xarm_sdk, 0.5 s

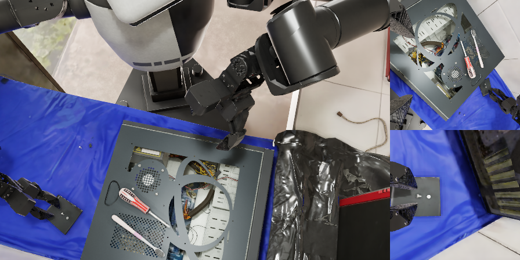R 404 -431 63, 32 32 -89, 71 -70 1, 23. L 344 67 438, 18 -41 -89, -91 -41 0, 92. Camera 579 4 1202, -31 5 -95, 18 98 0
right.set_servo_cartesian([404.3, -431.4, 62.9, 179.6, -27.0, 45.6])
right.set_gripper_position(211)
left.set_servo_cartesian([343.6, 67.1, 437.6, 179.7, -26.9, -65.6])
left.set_gripper_position(850)

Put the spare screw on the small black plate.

right.set_servo_cartesian([307.2, -415.8, 35.7, 178.6, -24.9, 50.1])
right.set_gripper_position(224)
